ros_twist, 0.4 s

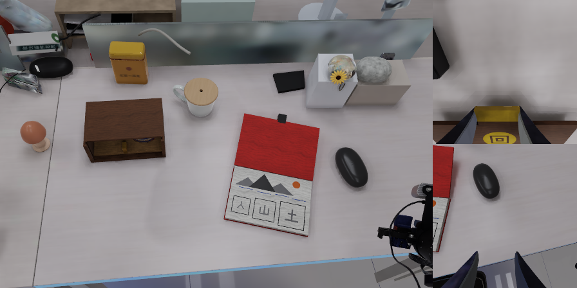R 233 -430 170, 63 -14 -77, -21 -98 0, 39. L 327 518 23, -15 3 -99, -4 -100 -2, 44. Camera 30 15 865, 49 -9 -86, -7 -100 7

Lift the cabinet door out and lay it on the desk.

right_twist: {linear: {x: 0.000, y: 0.000, z: 0.000}, angular: {x: 0.00, y: 0.00, z: 0.00}}
right_gripper: {position: 0.040}
left_twist: {linear: {x: -0.003, y: -0.003, z: -0.008}, angular: {x: 0.00, y: 0.00, z: 0.00}}
left_gripper: {position: 0.000}
